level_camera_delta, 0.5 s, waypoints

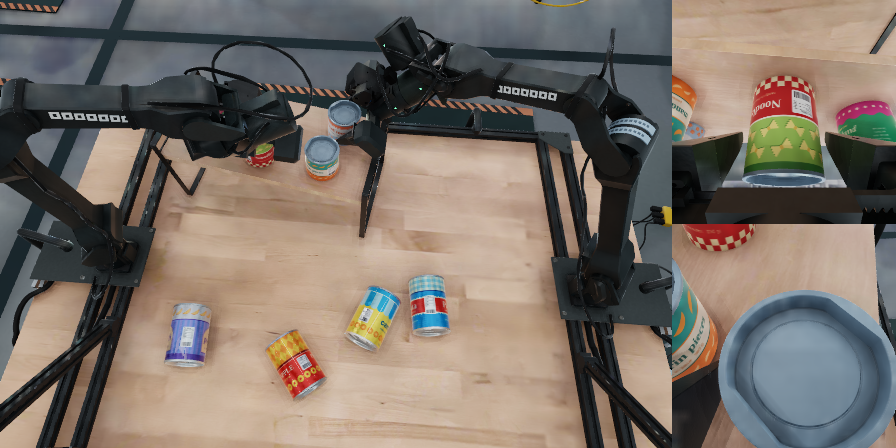R 26 636 532, -72 69 8, 11 0 99, 79. L -134 616 481, 11 78 62, -99 0 17, 79. Camera 810, 1 89 45, 100 -2 0

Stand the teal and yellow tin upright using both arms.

R531446497500500501501 L500442460497502501501
